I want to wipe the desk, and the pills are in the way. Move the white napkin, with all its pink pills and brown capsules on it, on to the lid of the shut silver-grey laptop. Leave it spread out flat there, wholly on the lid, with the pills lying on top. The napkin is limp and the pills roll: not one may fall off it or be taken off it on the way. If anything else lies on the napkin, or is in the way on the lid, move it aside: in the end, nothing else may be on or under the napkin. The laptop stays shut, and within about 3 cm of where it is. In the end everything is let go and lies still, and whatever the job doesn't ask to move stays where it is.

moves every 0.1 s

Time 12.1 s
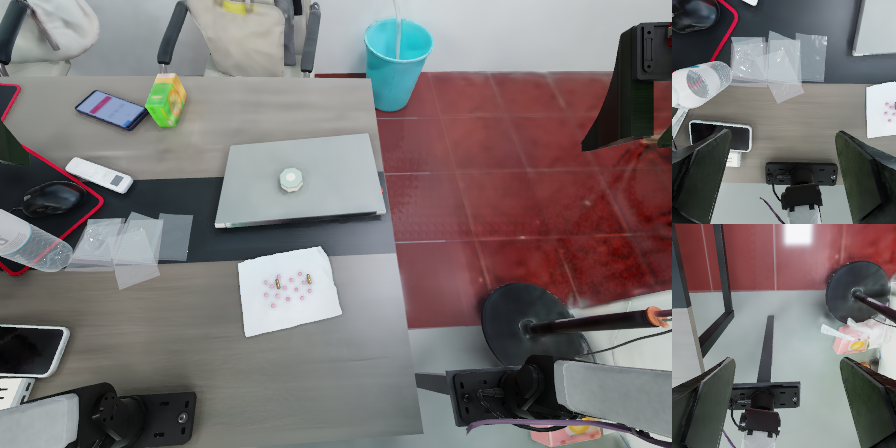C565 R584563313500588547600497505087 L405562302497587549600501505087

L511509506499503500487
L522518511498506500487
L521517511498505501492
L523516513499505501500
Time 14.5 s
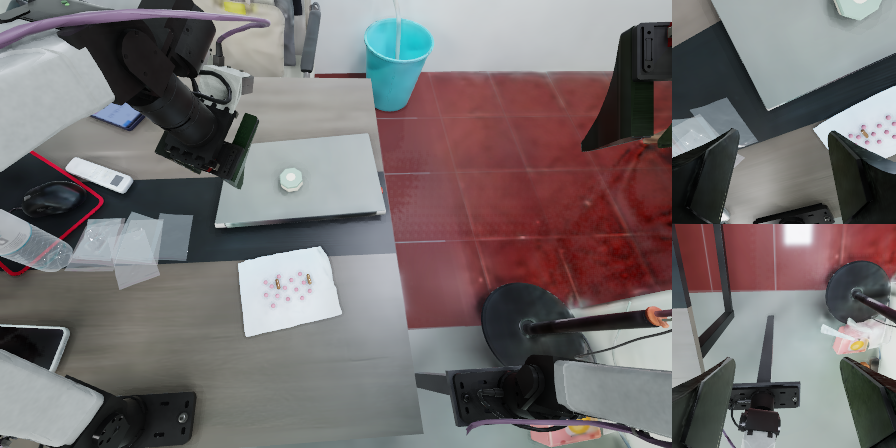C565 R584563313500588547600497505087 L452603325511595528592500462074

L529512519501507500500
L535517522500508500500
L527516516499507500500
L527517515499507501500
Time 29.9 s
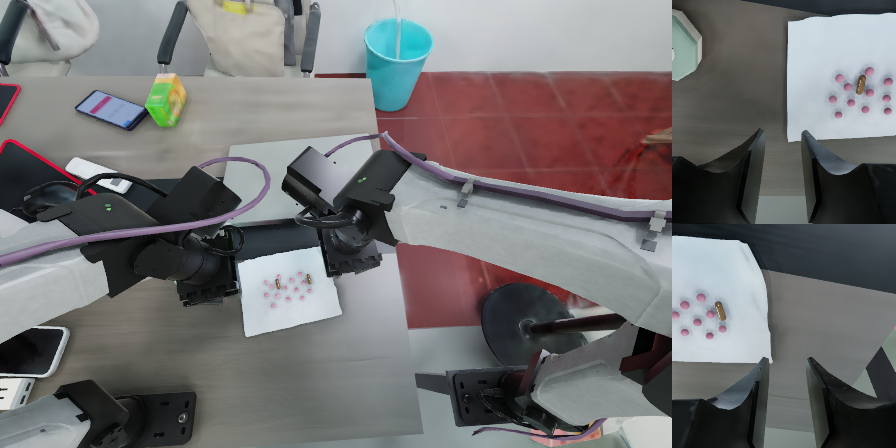C565 R504624290492598515597505523031 L455625279505599516597492522030

R485504497 L511501501
R486503498498501502500 L510501502
R485503498 L510500502
R485503498 L510500502
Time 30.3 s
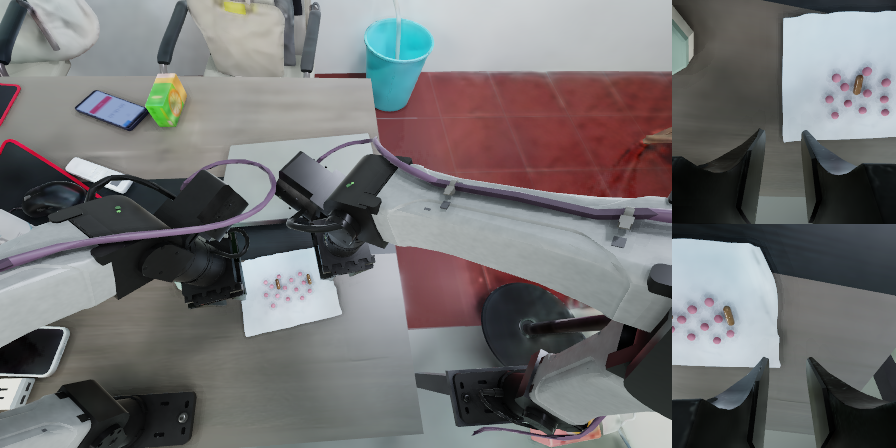C565 R502625290491599515597505523031 L456626279504599515597492523030

R487502497 L510500502
R490501498 L508500502
R492499499 L507499502
R493499499 L506499502
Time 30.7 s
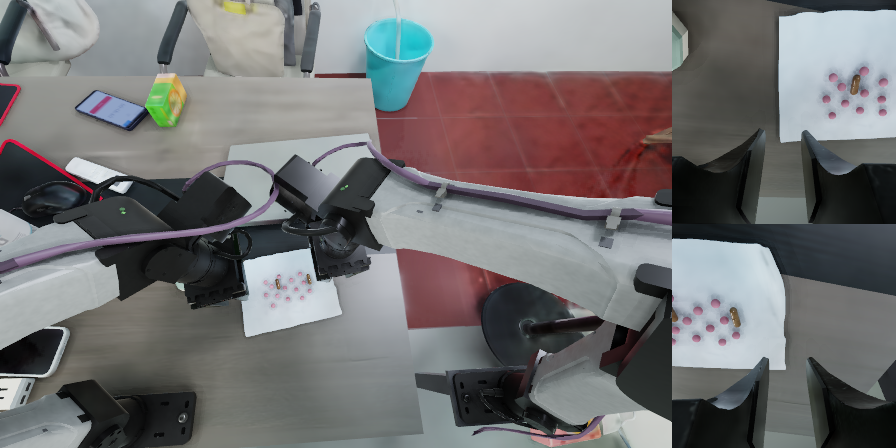C565 R500626290491598515597506523031 L457626279504599515597492524030

R493499499 L506499502
R493499499 L506499502
R495499499 L505498502
R498500498 L504497503
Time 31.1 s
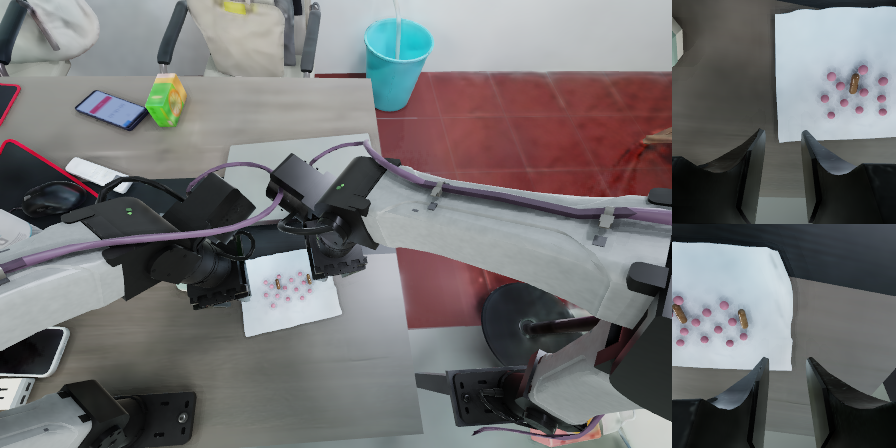C565 R499626290490598514597507523031 L458627279504599515597492523030

L503497503
L502499502
hold
hold
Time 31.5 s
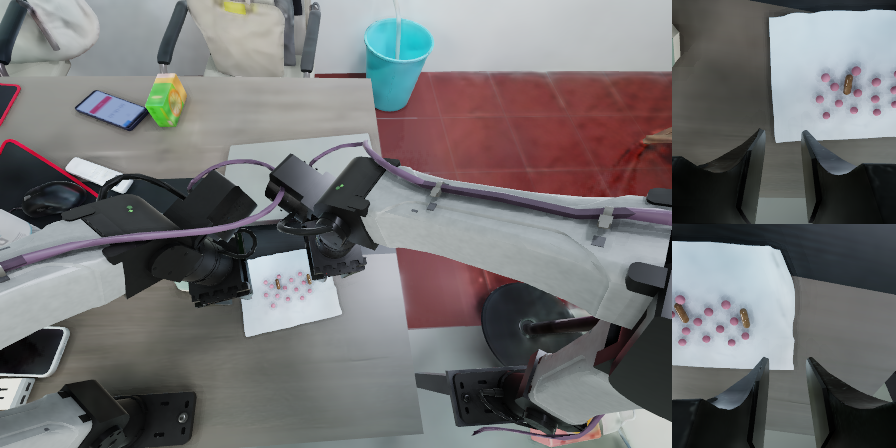C565 R498626289489598514597507522031 L459626279504599516597492523030

hold
hold
R498508500500500501500 L499508501500500498500
R496515499499501502500 L498516501500501497500
R496521498499501503500 L497524500500501497500
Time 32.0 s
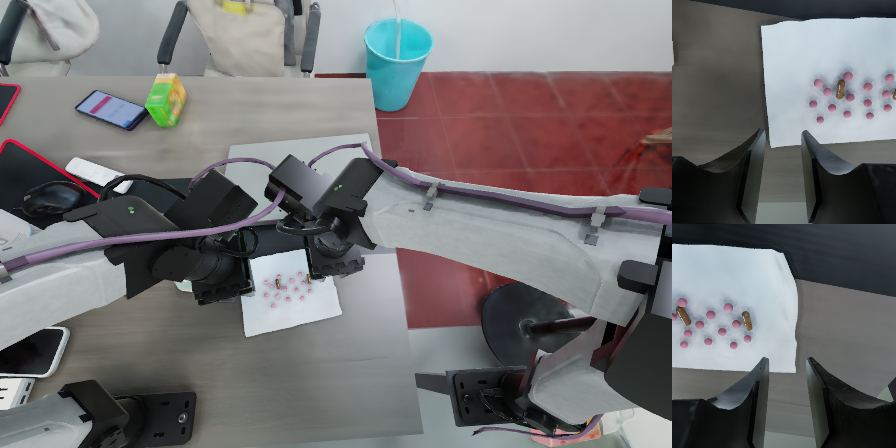C565 R497627290488598514597508522031 L460627281506598518597490522030

R497524497499501503500 L495529496498502498500
R499522496 L495525496498502497500
R499518498 L497519498499502497500
R500516498 L497516497499502497500
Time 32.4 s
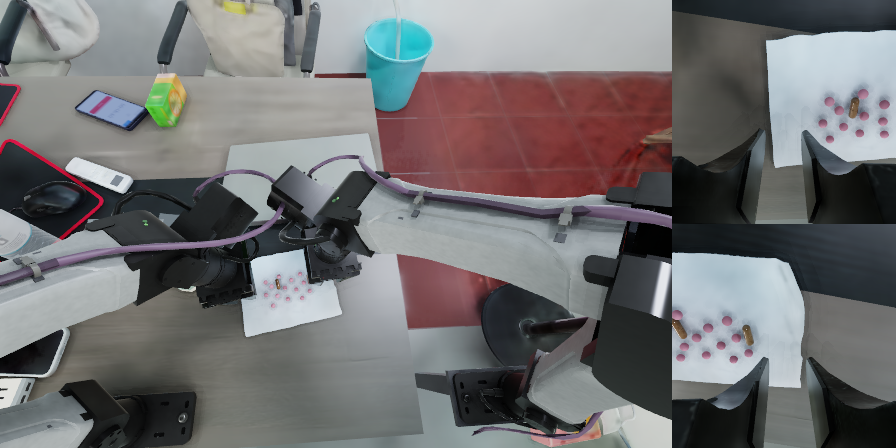C565 R496632289487598513597510521031 L459633281507598519597489522030

R501516498 L498516495498502498500
R503516498 L496517494497502499500
R503514497 L496514493496502499500
R504511497 L496511493497502499500
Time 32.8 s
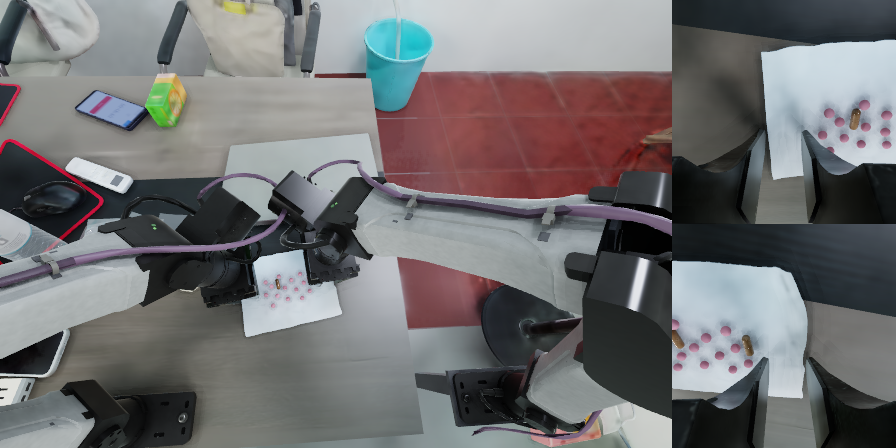C565 R496635289486598514597511521031 L459636282507598520597489521030

R504508497 L495508492497502499500
R504507497499500499481 L495508492497501499482
R505508497499501499481 L495508492497501499482
R505508497499501499489 L496508492497501499489
